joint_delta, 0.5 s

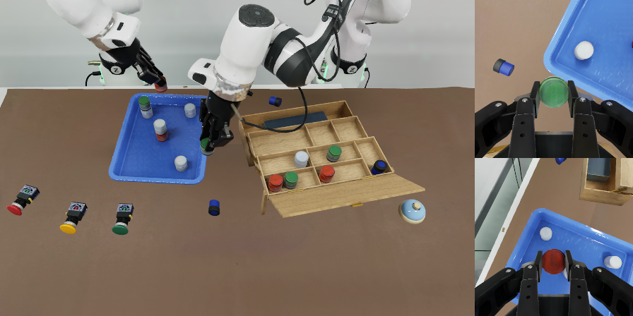R joints 13 -39 1 -155 34 114 -109, 295 -209 190, -13 48 -87, 95 32 4, 33. L joints -23 14 -26 -109 -2 141 25, 489 -77 155, 13 -31 -94, -92 -39 0, 33. Camera 1050 -25 873, -58 2 -81, 2 100 1

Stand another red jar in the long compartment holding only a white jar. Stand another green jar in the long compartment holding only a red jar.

R542806605758534640682487 L633332541356324451775487
